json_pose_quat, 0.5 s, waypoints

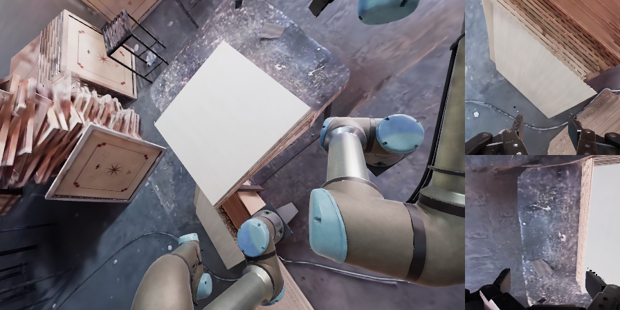R 370 -344 402, 46 1 -89, 1 100 2, 88. L 48 706 0, 13 19 -97, -73 -65 -23, 56. Camera 2 -2 909, 37 22 -90, -54 -74 -40
{"right": {"position": [0.370, -0.344, 0.402], "rotation": [0.235, 0.009, 0.972, 0.006], "gripper": 0.088}, "left": {"position": [0.048, 0.706, 0.000], "rotation": [0.116, -0.907, 0.403, -0.022], "gripper": 0.056}}

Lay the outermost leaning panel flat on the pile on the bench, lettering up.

{"left": {"position": [-0.038, 0.681, -0.173], "rotation": [0.125, -0.989, 0.076, -0.001], "gripper": 0.047}}
